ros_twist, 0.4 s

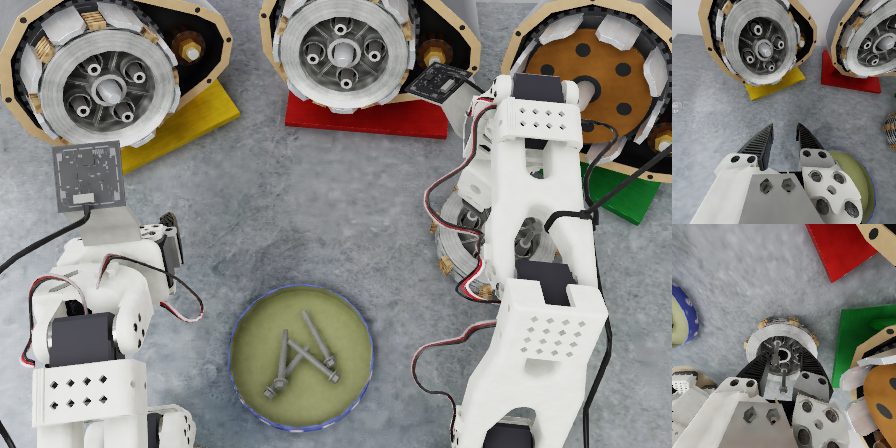R 247 -140 56, 1 0 -100, 75 -66 0, 30. L 181 138 120, 74 9 -67, 13 -99 2, 27. Camera -23 -2 567, 42 -1 -91, 2 -100 1

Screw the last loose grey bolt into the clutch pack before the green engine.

right_twist: {linear: {x: -0.011, y: 0.017, z: 0.043}, angular: {x: -0.01, y: -0.05, z: 0.05}}
right_gripper: {position: 0.031}
left_twist: {linear: {x: 0.000, y: 0.000, z: 0.000}, angular: {x: 0.00, y: 0.00, z: 0.00}}
left_gripper: {position: 0.028}
